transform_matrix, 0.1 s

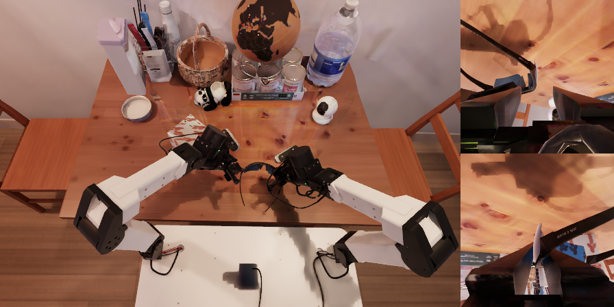R 256 -85 100, 45 47 -76, -63 77 9, 9. L 251 40 148, 26 -58 -77, 85 52 -10, 38. Camera -138 40 942, 48 3 -88, 4 -100 -1
right matrix: -0.625 -0.635 0.454 0.256 -0.440 0.767 0.468 -0.085 -0.645 0.093 -0.759 0.100; gripper: 0.009
left matrix: -0.456 0.850 0.264 0.251 0.626 0.518 -0.584 0.040 -0.633 -0.101 -0.768 0.148; gripper: 0.038

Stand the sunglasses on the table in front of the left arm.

right matrix: -0.615 -0.660 0.431 0.254 -0.464 0.745 0.480 -0.077 -0.638 0.095 -0.764 0.100; gripper: 0.000
left matrix: -0.456 0.850 0.264 0.251 0.626 0.517 -0.584 0.040 -0.633 -0.101 -0.768 0.148; gripper: 0.037
